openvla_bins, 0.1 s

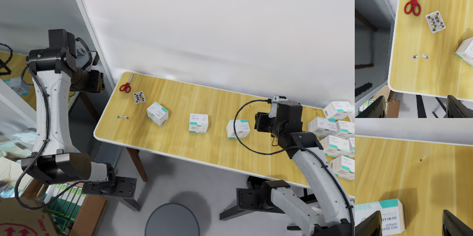R 342 -4 802, 3 -30 95, 100 9 -1, 57. L -289 -111 707, 3 7 100, 100 8 -4, 56. Camera 862, 2 -51 -86

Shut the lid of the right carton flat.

140 121 112 114 129 130 147 128 128 128 128 128 128 146
